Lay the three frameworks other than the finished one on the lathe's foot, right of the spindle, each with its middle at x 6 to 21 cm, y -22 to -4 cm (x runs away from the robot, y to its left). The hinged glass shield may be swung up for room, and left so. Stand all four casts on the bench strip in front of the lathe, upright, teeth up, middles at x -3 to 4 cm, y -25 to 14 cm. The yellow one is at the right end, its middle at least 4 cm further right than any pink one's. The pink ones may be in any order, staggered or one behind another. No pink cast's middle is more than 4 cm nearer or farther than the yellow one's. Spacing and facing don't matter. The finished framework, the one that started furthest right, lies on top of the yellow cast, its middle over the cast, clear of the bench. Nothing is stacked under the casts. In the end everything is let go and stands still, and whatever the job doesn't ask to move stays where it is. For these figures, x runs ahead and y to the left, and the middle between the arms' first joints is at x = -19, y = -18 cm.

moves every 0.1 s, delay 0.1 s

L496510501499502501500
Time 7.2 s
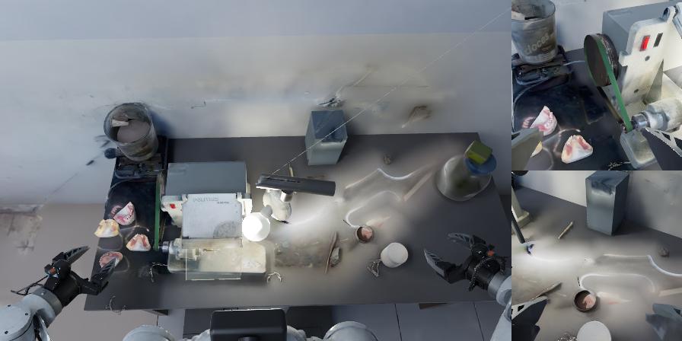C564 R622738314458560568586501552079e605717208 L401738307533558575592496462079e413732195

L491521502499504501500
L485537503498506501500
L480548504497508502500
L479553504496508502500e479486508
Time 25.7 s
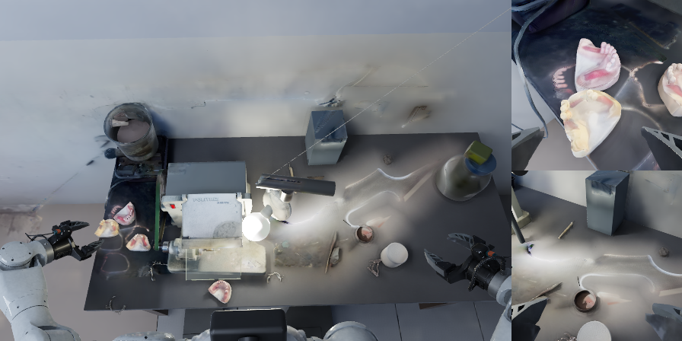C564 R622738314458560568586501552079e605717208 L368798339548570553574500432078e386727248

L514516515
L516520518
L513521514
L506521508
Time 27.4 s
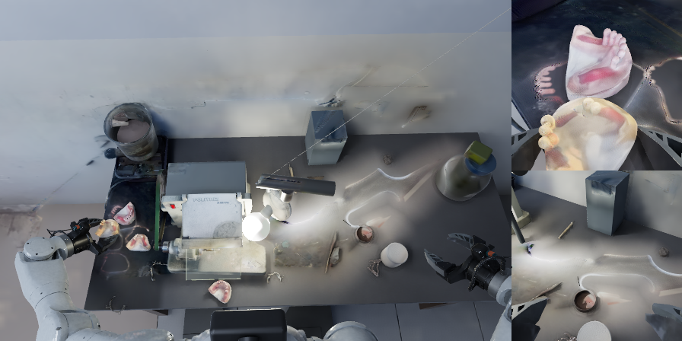C564 R622738314458560568586501552079e605717208 L374810345549569554574500433070e391733257

L484475486
L482471484
L491474478500501500490
L502477475501502500490
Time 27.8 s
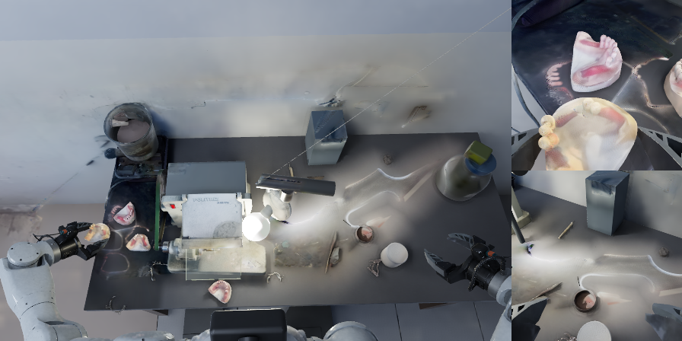C564 R622738314458560568586501552079e605717208 L369801339549569554574500433070e388729248

L525488470502504499490
L542496467502504497490
L552501463502505496490
L551500464503505497490
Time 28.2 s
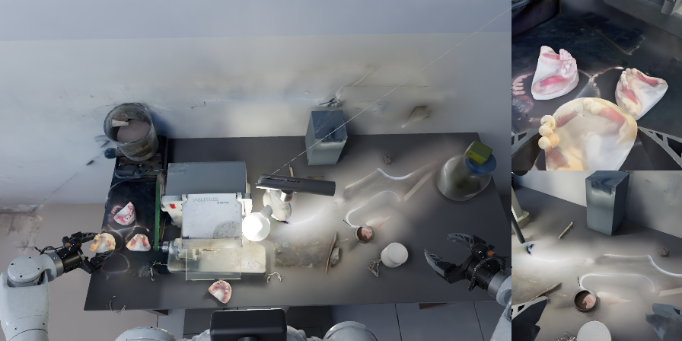C564 R622738314458560568586501552079e605717208 L381797328553566554571500430070e386724231

L551498465503504497490e511495456
L550497466503504497490
L551497466503505496490
L550497467503504496490
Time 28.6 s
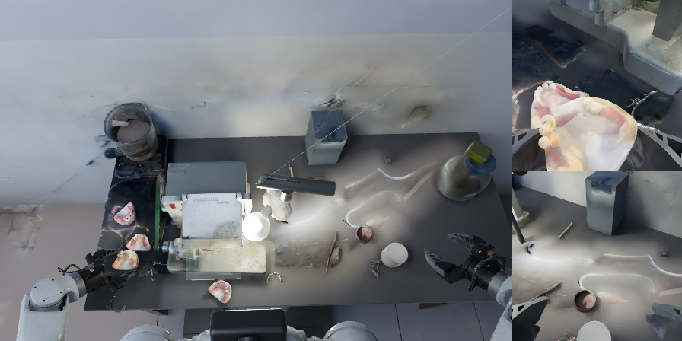C564 R622738314458560568586501552079e605717208 L402797314559561553567499426070e391723213

L550497468503504497490
L551497468504504497490
L552497471503504497490
L552497473502504497490
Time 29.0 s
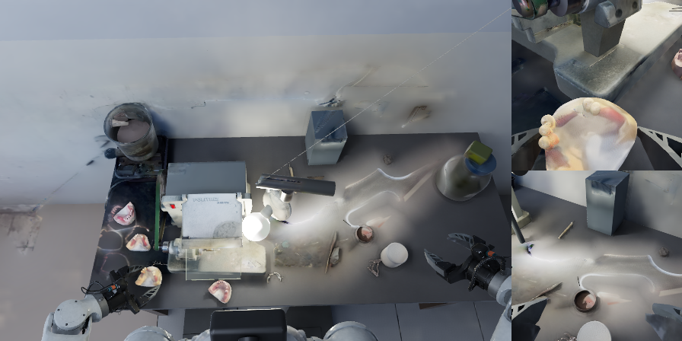C564 R622738314458560568586501552079e605717208 L422797301564556552563500422070e400722200

L555497478502505498490
L556498481501504499490e519500482
L558497486500504500490e517503486
L559496491499504500490
